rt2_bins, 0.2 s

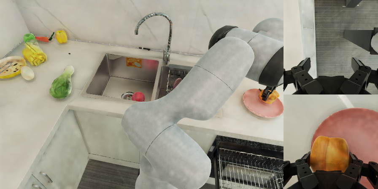R -515 -822 257, -21 -10 -97, 59 78 -20, 69. L 329 249 542, -1 -1 -100, -100 -2 1, 85. Camera 4 -4 1006, 13 -67 -73, -98 -20 1

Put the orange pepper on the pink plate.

0 127 129 123 128 128 128 165 128 128 128 128 128 128 0
